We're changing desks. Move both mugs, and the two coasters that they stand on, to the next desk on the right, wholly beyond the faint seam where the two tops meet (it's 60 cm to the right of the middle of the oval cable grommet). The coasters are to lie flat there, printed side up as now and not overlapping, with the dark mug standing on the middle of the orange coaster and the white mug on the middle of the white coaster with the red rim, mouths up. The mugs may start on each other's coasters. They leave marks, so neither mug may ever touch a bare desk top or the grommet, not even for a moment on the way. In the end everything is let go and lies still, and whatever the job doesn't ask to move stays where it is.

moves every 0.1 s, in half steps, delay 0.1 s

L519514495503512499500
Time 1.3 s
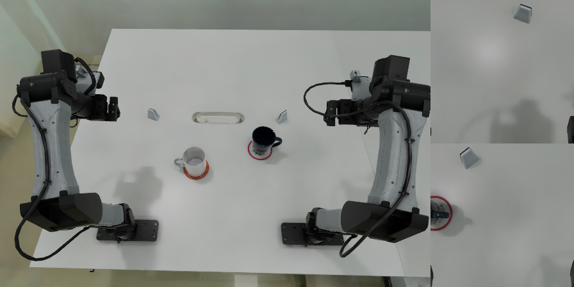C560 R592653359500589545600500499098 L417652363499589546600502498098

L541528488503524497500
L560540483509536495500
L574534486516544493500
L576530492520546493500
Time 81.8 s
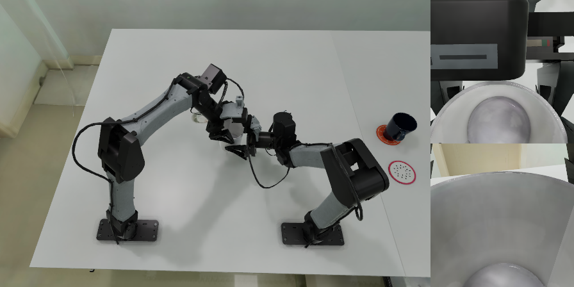C560 R510689364404519519520501598081 L516680362563576487481498402080

R500498500502500501488
R500498500502500501494
R500498500502500501494
R500496500502500501494
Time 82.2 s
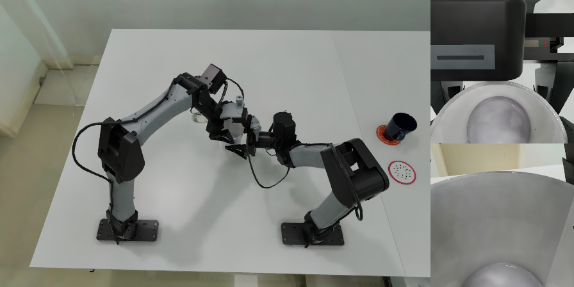C560 R510689364404519520520501598080 L516680362563576487481498402080

R500498500502500501504
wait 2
L502498501500500500519
L502498501500500500519
L500500500499500502513
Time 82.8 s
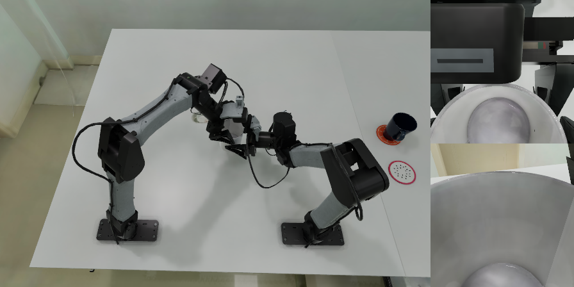C560 R510689365404519520521501598080 L517679362564576486481499402092

R500496496 L496502499
R500496496 L494504498
R500496496 L494508498
R500496496 L483496500498498506500
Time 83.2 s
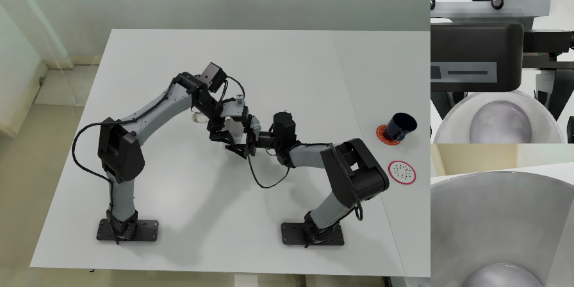C560 R510689365404519521521501598080 L517678362565575487481500402098

R500496496 L471482502
R518496492 L461468506
R536494491 L451458509
R563490486502504501500 L448454505
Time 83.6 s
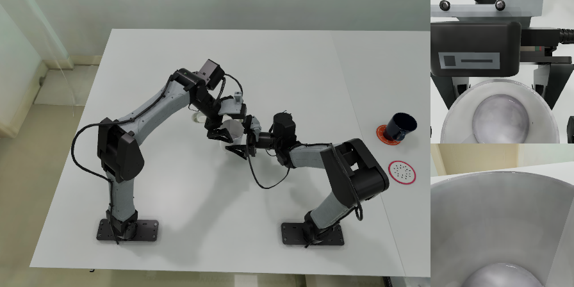C560 R511690364404519520521502598080 L514675363564576487482499402098

R582478487504512501500 L451456500
R572472486506512500500 L461468495
R571472485504514500500 L473484492495502502500
R575480484500520500500 L483498489495502502500
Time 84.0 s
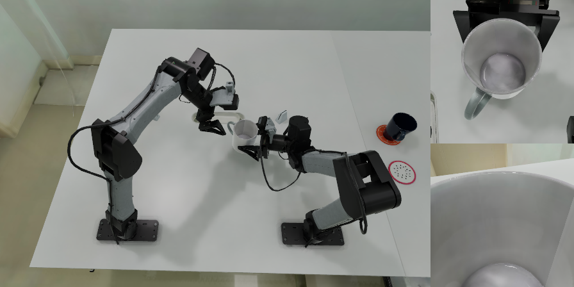C560 R523687364406518528529501596080 L509668365564576489483501402098

R582486483498524499500 L489504489495502502500
R588488485498528499500 L492504493
R585488486496528499500 L491502494
R585492486496526499500 L493502495
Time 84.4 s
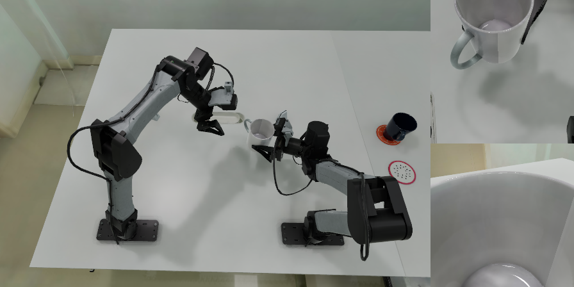C560 R536684363411517543543499590080 L508667365564576488482500402098

R584498484494526500500 L493502495
R584504484494526500500 L494502498
R581508480491526501500 L496502499
R581510480493526502500 L498504499
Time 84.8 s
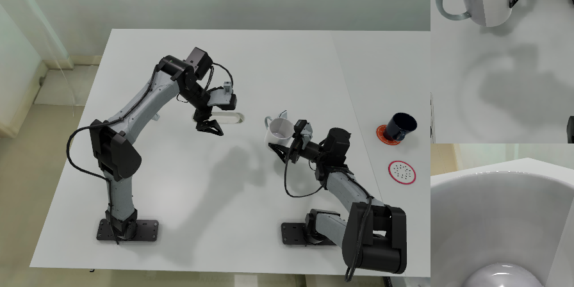C560 R552682363421517559559498580080 L507667364564576487482499402098

R581510480493524502500 L500506500
R578512482493524502500 L500506500
R576512481495524502500 L500506500
R575512478495522502500 L500504500
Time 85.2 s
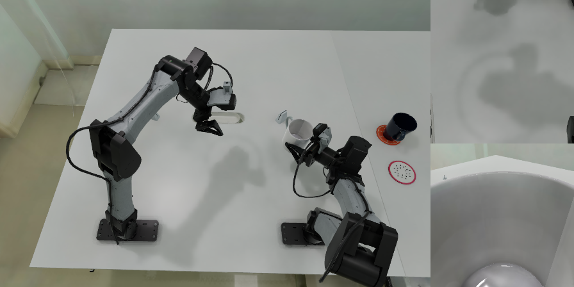C560 R567682362434517573574499568080 L507667364564576487482499402098

R573512477497522503500
R573510479497520503500
R570506480499520504500
R571506483499520504500
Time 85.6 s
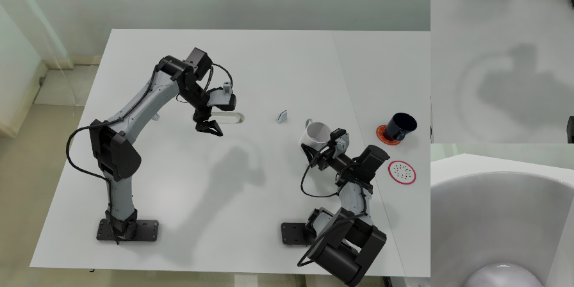C560 R582684361448518583585499553080 L507667364564576487482498402098

R572504486499522504500
R574500486499522504500
R578494488501522503500
R579492490504522501500
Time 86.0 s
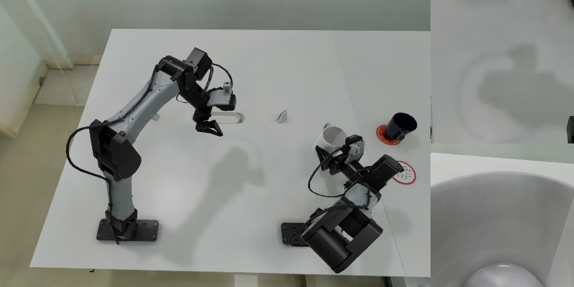C560 R596687359463520591593501538080 L507667364564576487482498402098

R578490492504522501500
R580488493505522498500
R584486494505524498500
R590484495506526496500
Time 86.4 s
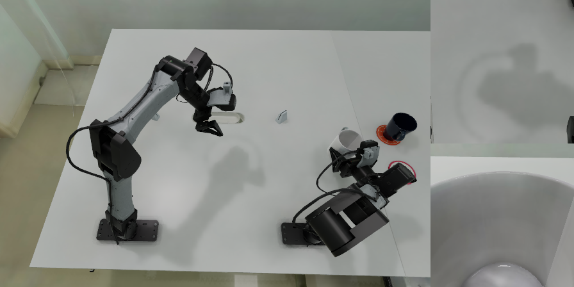C560 R609689357477520595597502523080 L507667364564576487482498402098

R594486496505528498500
R598488496504530495500
R602488497504532495500
R605488496502534494500
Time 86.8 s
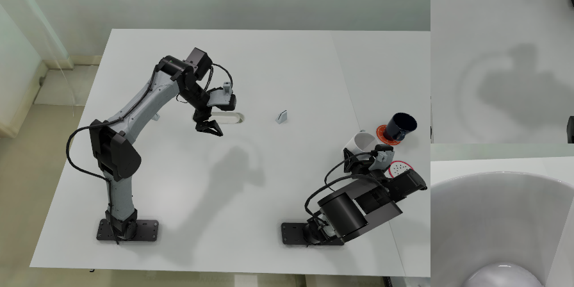C560 R622691356491519598600503508080 L507667364564576487482498402098

R607488495502534494500
R610488494502536494500
R612490495502536494500
R613490493502538494500
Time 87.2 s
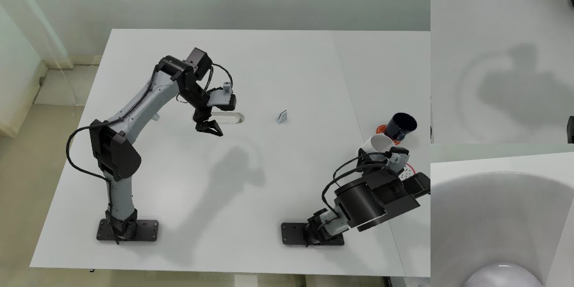C560 R636692355507520598600504492080 L507667364564576487482498402098

R613490491501538492500
R614488489501538492500
R617488488501540492500
R617490488501540492500
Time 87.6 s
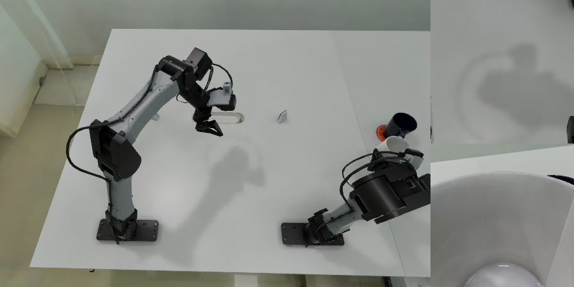C560 R650694354523520595597504476080 L507667364564576487482498402098

R617490486501542492500
R617492486501542492500
R618492484501542492500
R590486484501534492500
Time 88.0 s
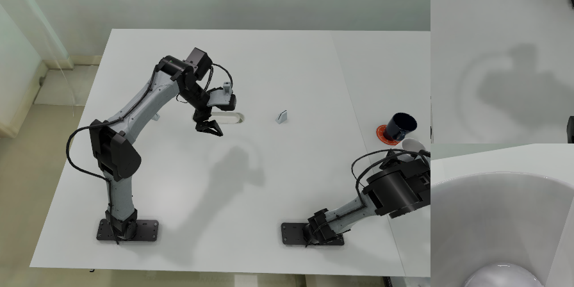C560 R665697353538521590592503460080 L507667364564576487482498402098

R578496483503530493500
R568504486504526491500
R567510488502526490500
R556502488502522490500
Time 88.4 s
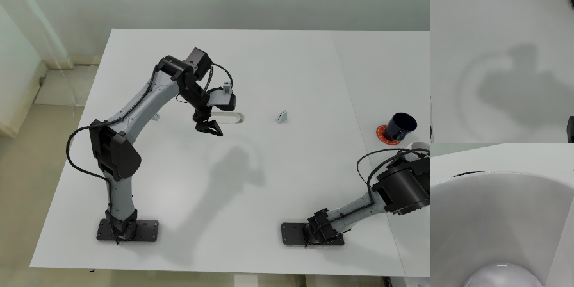C560 R673701352548522585586504450080 L507667364564576487482498402098

R545492490503516488500
R539486494503510486500
R534492496503508486500
R530496495503506488500
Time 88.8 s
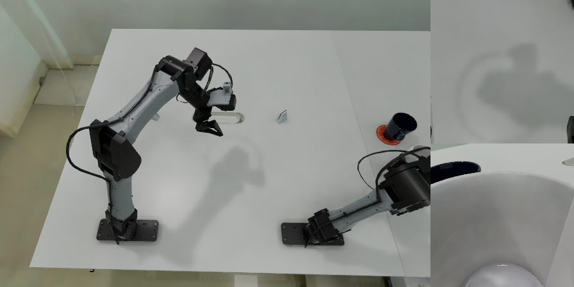C560 R677705351553523582584504445080 L507667364564576487482498402098

R528494494503506488500
R528492494503506488500
R528490494503506488500
R528490494503506488500
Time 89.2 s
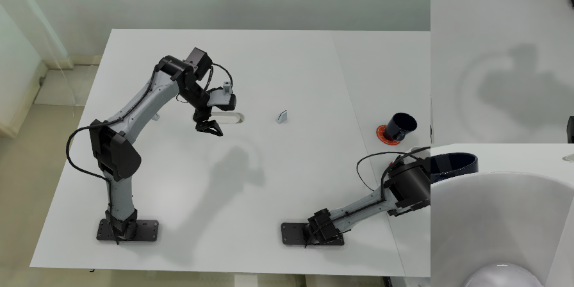C560 R677708352553523582584504445080 L507667364564576487482499402098

R526486493503506488500
R526482493503506488500
R524478492503506488500
R524478492502506490500
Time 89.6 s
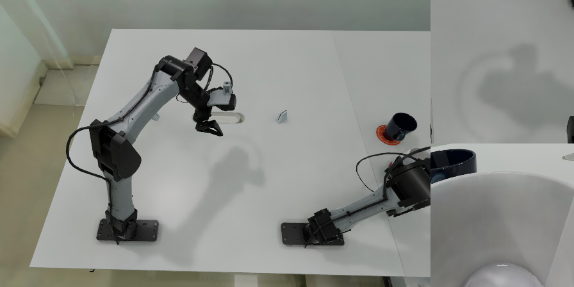C560 R678709352553522582584503445080 L507667364564576487482499402098

R524480494502506490500
R524480494502506490500
R522484494501506492500
R513490494501504496500
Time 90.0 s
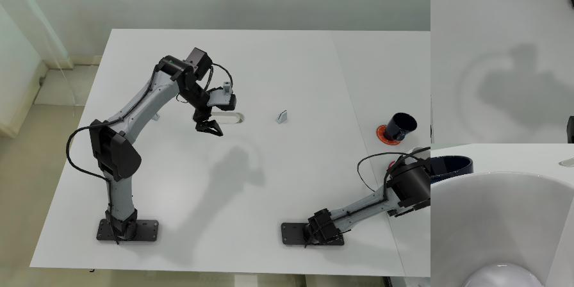C560 R679707351554520581583501444080 L507667364564576487482498402098

R506498496
hold
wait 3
R499512502
R499522502
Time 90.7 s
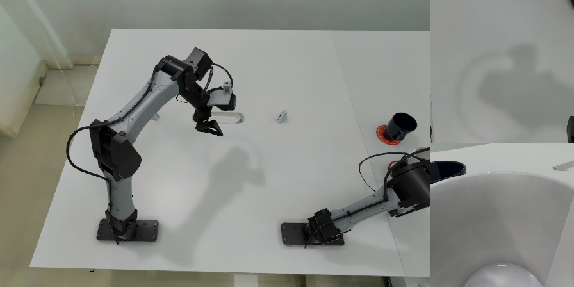C560 R681707351556519581582501443080 L507667364564576487482498402098

R499530502
R500530500
R499522502
R501514503
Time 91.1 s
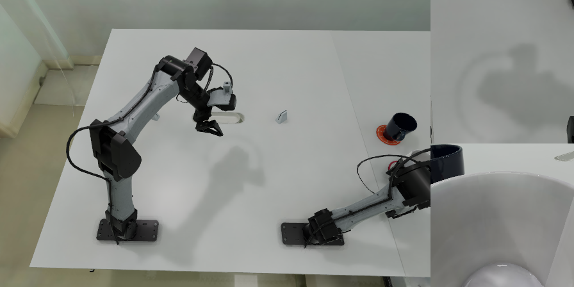C560 R681712350555521580582502443080 L507667364564576487482498402098

R501512503500500494500
R501512503500500494500
R499508502
R497508501
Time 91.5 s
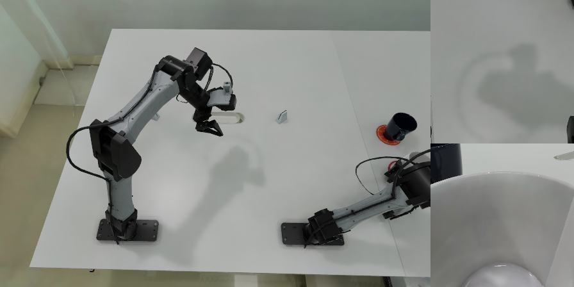C560 R681715351556519581582501443080 L507667364564576487482498402098

R497508501
R496508500
R496508500499500502519
R496508500499500502519
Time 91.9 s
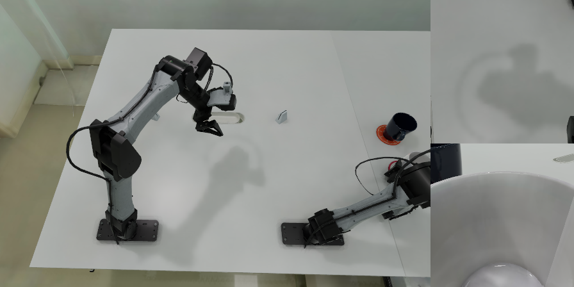C560 R681714351556518581582500443082 L507667364564576487482498402098

R496512500499500504513
R490526498496500511500
R490528498495500513500
R491528496495500513500
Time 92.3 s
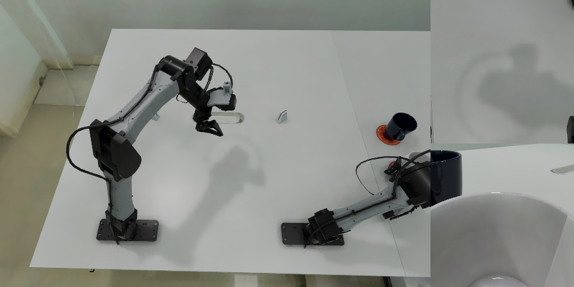C560 R682712351557514581582497443098 L507667364564576487482498402098

R481516484496500511500
R473500470496500509500
R466480461
R470452456
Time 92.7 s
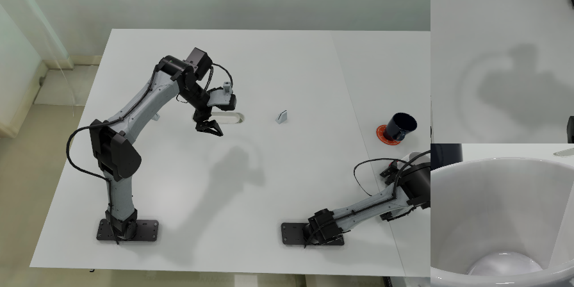C560 R679716348557521580581502442098 L507667364564576487482498402098

R471438459501496492500
R466442461500494494500
R463450464501492496500
R460452465501492498500
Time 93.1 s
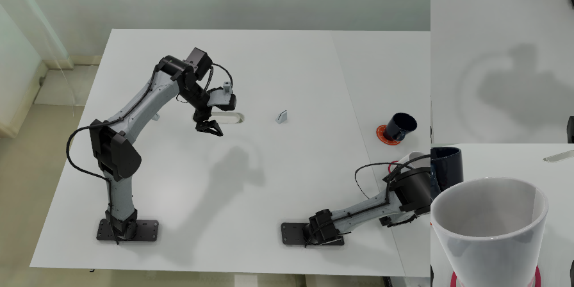C560 R676709340559520578580501440098 L507667364564576487482498402098

R462444470491492505500
R464436473480492512500
R466428478474492518500
R466440478468492526500
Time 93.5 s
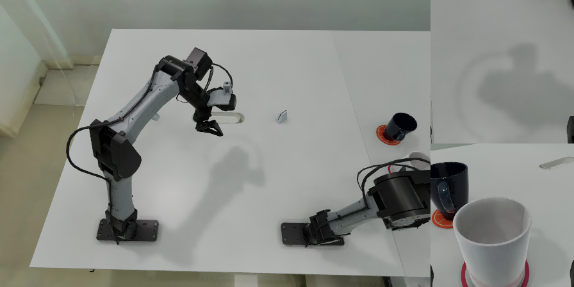C560 R672697334559522578580498440098 L507667364564576487482498402098

R466460476466494536500
R459476473466496542500
R461500478475498535500
R465516484483498528500
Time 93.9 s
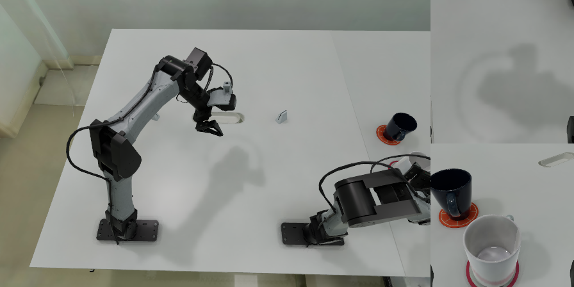C560 R671684332555537575582496442098 L507667364564576487482498402098

R471526491490498520500
R483512493494498510500
R493496495
R497488497
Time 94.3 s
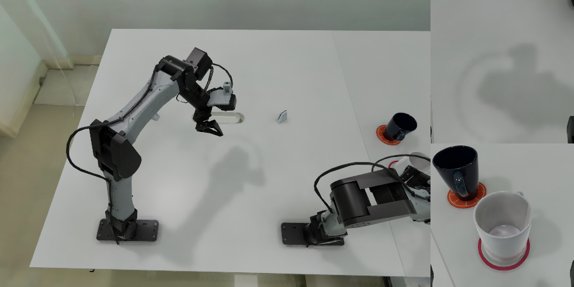C560 R667689330550547573582502443098 L507667364564576487482498402098

R501484498
R502484501
R502486501
R502490501
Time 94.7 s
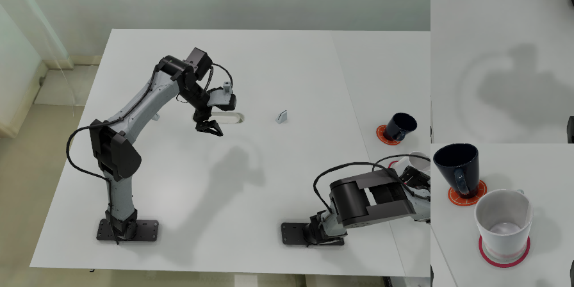C560 R666688330549548573582501443098 L507667364564576487482498402098

R502494501
hold
hold
hold
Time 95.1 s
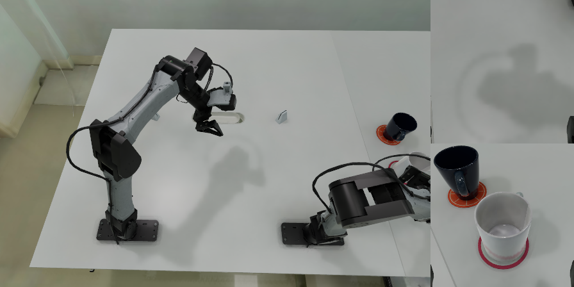C560 R667687330550547573582501443098 L507667364564576487482498402098

hold
hold
hold
hold
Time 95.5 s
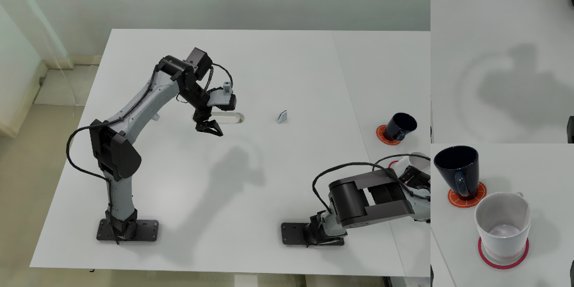C560 R667687330550547573582501443098 L507667364564576487482498402098

hold
hold
hold
hold
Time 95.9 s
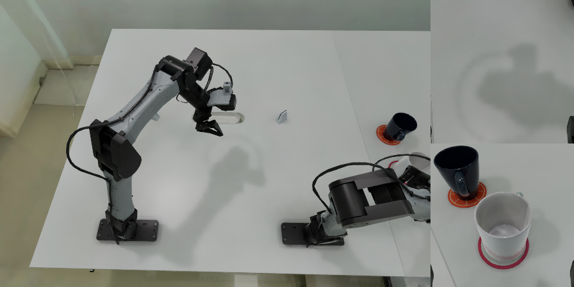C560 R667687330550547573582501443098 L507667364564576487482498402098

hold
hold
hold
hold
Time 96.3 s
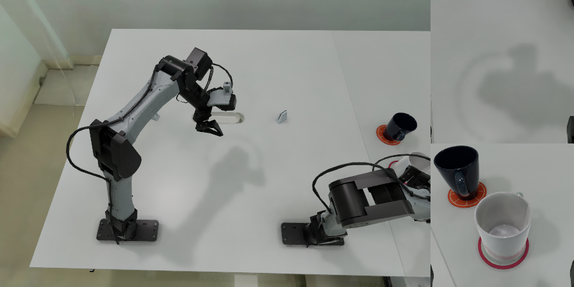C560 R667687330550547573582501443098 L507667364564576487482498402098

done
